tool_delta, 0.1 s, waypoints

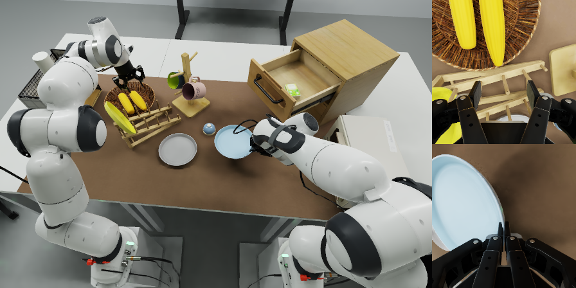R 166 897 549, -42 87 24, 75 49 -45, 4. L -385 804 841, 12 99 3, 86 -12 50, 63. Camera 998, 0 84 54, 100 0 0

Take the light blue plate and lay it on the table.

R511534504499500499496 L545500519507502497499
